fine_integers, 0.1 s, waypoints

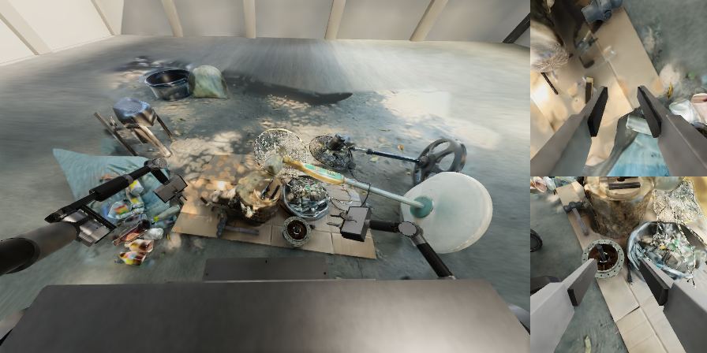R 443 -338 347, 41 57 -71, 81 -59 0, 45. L 613 520 253, -18 -21 -96, -81 59 2, 31. Base. Camera 148 0 1085, 62 0 -79, -1 -100 -1
44298,-33831,34702,-23330,-11940,-9638,4511,61308,52011,25311,13096,-25671,1510,3100,0,0,0

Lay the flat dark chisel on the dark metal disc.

44320,-33792,34730,-23317,-11925,-9662,4540,61129,51787,24437,13180,-25565,1538,3156,-1,2,-4
